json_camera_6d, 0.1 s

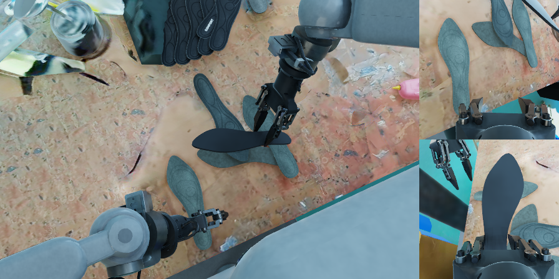R 112 -8 1012, -30 74 60, -46 -67 59, 43. L 6 166 986, 51 1 86, 82 -30 -48, 66. Camera 1130, 0 -23 -97
{"right": {"position": [0.112, -0.008, 1.012], "rotation": [-0.838, 0.098, -0.536, -0.456, -0.667, 0.590], "gripper": 0.043}, "left": {"position": [0.006, 0.166, 0.986], "rotation": [-0.258, -0.952, 0.161, 0.821, -0.304, -0.483], "gripper": 0.066}}

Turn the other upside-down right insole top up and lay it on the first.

{"right": {"position": [0.110, -0.001, 1.007], "rotation": [-0.841, -0.069, -0.537, -0.380, -0.632, 0.676], "gripper": 0.020}, "left": {"position": [0.008, 0.159, 0.983], "rotation": [-0.257, -0.956, 0.140, 0.762, -0.290, -0.579], "gripper": 0.067}}
